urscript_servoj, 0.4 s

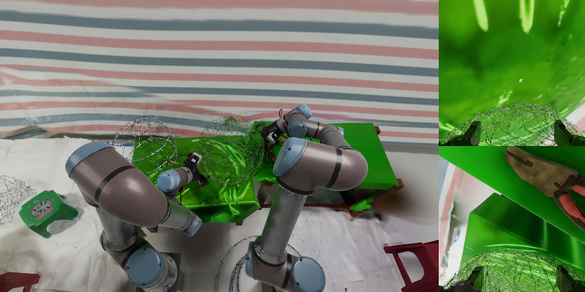R joints 75 -58 93 -104 -52 -148, 624 -131 72, -11 68 -73, -82 -47 -32, 87. L joints 54 -76 152 -208 -87 25, 454 124 66, 58 -36 -73, 75 58 31, 88. Camera -88 26 1076, 56 2 -83, 5 -100 1
servoj([1.3037, -1.0162, 1.6191, -1.8087, -0.9078, -2.5888]) # right
rq_move(1) # right
servoj([0.9432, -1.3205, 2.6458, -3.6384, -1.5179, 0.4302]) # left
rq_move(0) # left

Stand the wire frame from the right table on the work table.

servoj([1.3167, -0.9875, 1.6396, -1.8555, -0.9078, -2.5793]) # right
rq_move(2) # right
servoj([0.9473, -1.2221, 2.6601, -3.7617, -1.5176, 0.4277]) # left
